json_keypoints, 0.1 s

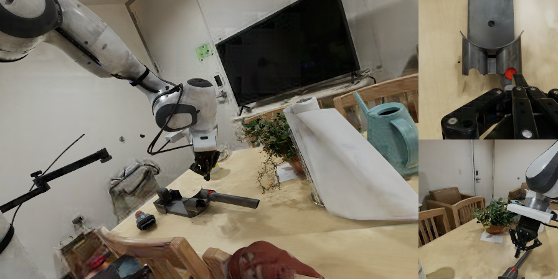R 530 237 125, -7 48 -87, 99 15 0, 0. Camera 163 -553 433, 47 86 -22, 76 -52 -39
{"arm": {"points": [538.1, 179.1, 229.8, 519.6, 235.5, 125.1, 539.4, 238.5, 125.1]}}

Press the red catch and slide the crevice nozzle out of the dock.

{"arm": {"points": [539.5, 184.8, 221.9, 520.5, 241.0, 117.1, 540.3, 244.0, 117.1]}}
